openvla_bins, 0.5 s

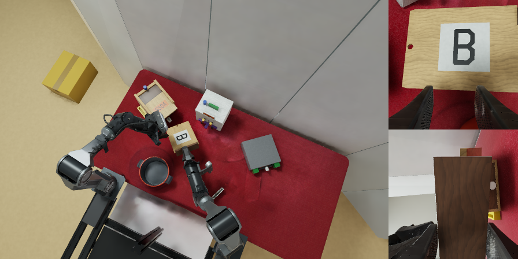R -38 96 1149, -31 -83 46, 8 46 89, 38. L -136 14 1139, 61 21 77, 39 76 -52, 35. Camera 1290, -1 -27 -96

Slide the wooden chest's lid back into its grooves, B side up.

128 128 128 128 128 128 70 140 151 116 120 137 134 92
